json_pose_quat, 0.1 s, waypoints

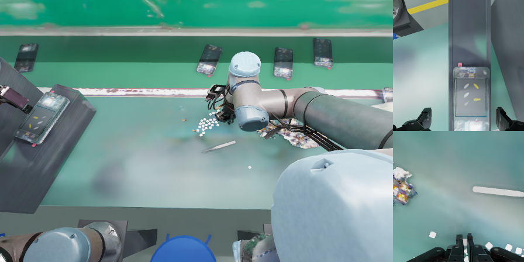R 444 -126 33, 1 0 -100, -45 89 0, 8. L 359 495 263, 0 0 -100, 31 95 0, 88. Camera 71 -16 754, 41 2 -91, 2 -100 -1
{"right": {"position": [0.444, -0.126, 0.033], "rotation": [0.003, -0.231, 0.973, -0.001], "gripper": 0.008}, "left": {"position": [0.359, 0.495, 0.263], "rotation": [0.001, 0.156, 0.988, 0.002], "gripper": 0.088}}

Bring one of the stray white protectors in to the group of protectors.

{"right": {"position": [0.444, -0.118, 0.023], "rotation": [0.003, -0.235, 0.972, -0.002], "gripper": 0.000}, "left": {"position": [0.359, 0.494, 0.264], "rotation": [0.000, 0.155, 0.988, -0.001]}}
